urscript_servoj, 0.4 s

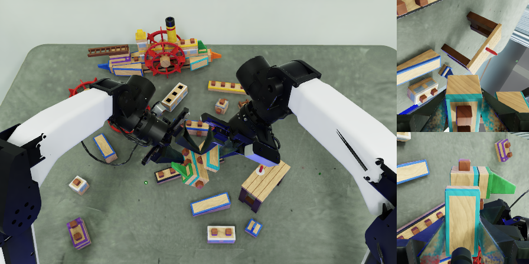R joints 27 106 99 -70 -38 -153, 308 -33 186, -15 62 -77, -1 78 63, 31. L joints -23 116 93 -57 55 -37, 326 6 141, -25 -80 -55, 29 -60 75, 31. Camera -7 -8 715, 57 0 -82, 1 -100 0
servoj([0.4780, 1.8454, 1.7212, -1.2215, -0.6624, -2.6741]) # right
rq_move(164) # right
servoj([-0.4101, 2.0196, 1.6168, -0.9911, 0.9680, -0.6485]) # left
rq_move(164) # left

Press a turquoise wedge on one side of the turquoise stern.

servoj([0.4846, 1.8422, 1.7034, -1.2171, -0.6797, -2.6706]) # right
rq_move(255) # right
rq_move(255) # left
